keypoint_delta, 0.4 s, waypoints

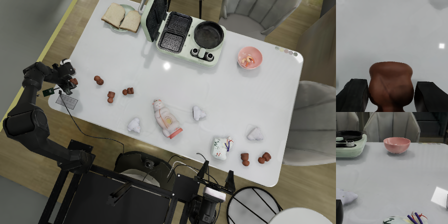R 205 761 -68, 35 11 93, 94 -4 -34, 84. L -486 862 341, 11 98 19, 49 12 -86, 34. Camera 944, 0 98 21, 100 0 0

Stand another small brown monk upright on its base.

L544510501340475492387483438
